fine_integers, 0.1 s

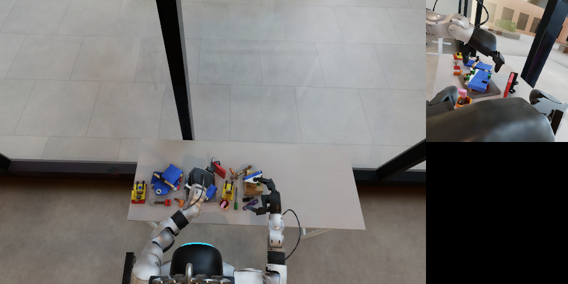R 308 -200 144, 43 90 -11, 89 -40 23, 100, tips -25 25 128, -31 139 123, -51 43 53. L 359 11 79, 10 19 -98, 85 -53 -2, 92, tips 23 23 126, 25 127 126, 47 33 51. Camera 31 -30 1110, 45 -1 -89, 0 -100 2
30766,-19965,14414,-15476,-12421,-16083,10000,-2497,2487,12770,-3129,13915,12295,-5068,4272,5321,35941,1093,7875,-26392,-14543,-2692,9243,2303,2319,12629,2466,12733,12578,4716,3316,5073

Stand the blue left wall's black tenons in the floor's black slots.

30767,-19967,14415,-15477,-12421,-16083,10000,-2497,2486,12770,-3129,13915,12295,-5068,4272,5321,36028,385,7377,-26408,-14158,-3429,8960,2306,2280,12620,2481,12804,12564,4716,3316,5073
